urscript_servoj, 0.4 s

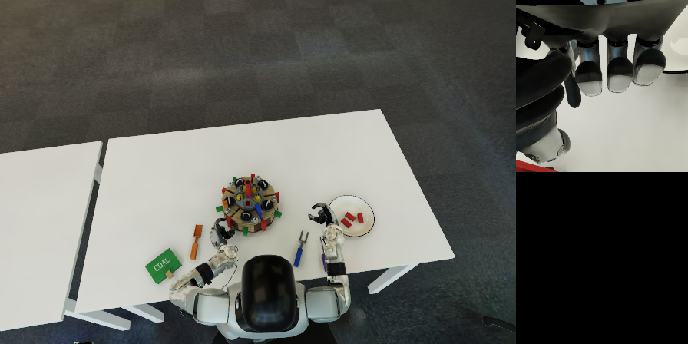R joints -8 -26 -1 -2 -17 30 18, 367 -188 81, 41 74 -54, -84 53 8, 30, tips -13 -75 136, -14 -118 134, 2 -82 86, 16 -84 82, 28 -86 76. L joints -19 41 -56 -8 -51 20 74, 340 133 56, 80 -53 -28, 55 84 -2, 38, tips 14 72 137, 12 123 135, 17 82 84, 30 83 78, 44 87 71. Camera -136 10 1121, 56 0 -83, -2 -100 -2
servoj([-0.1312, -0.4534, -0.0242, -0.0321, -0.2950, 0.5243, 0.3180]) # right
rq_move(156) # right
set_thumb([-0.013, -0.075, 0.136]) # right
set_index([-0.014, -0.118, 0.134]) # right
set_middle([0.002, -0.082, 0.086]) # right
set_ring([0.016, -0.084, 0.082]) # right
set_little([0.028, -0.086, 0.076]) # right
servoj([-0.3315, 0.7120, -0.9709, -0.1347, -0.8904, 0.3488, 1.2940]) # left
rq_move(130) # left
set_thumb([0.014, 0.072, 0.137]) # left
set_index([0.012, 0.123, 0.135]) # left
set_middle([0.017, 0.082, 0.084]) # left
set_ring([0.030, 0.083, 0.078]) # left
set_little([0.044, 0.087, 0.071]) # left

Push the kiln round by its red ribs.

servoj([-0.1273, -0.4561, -0.0311, -0.0351, -0.2824, 0.5243, 0.3191]) # right
rq_move(144) # right
set_thumb([-0.012, -0.076, 0.136]) # right
set_index([-0.013, -0.117, 0.134]) # right
servoj([-0.3401, 0.7367, -0.9512, -0.1048, -0.8568, 0.3318, 1.2071]) # left
rq_move(138) # left
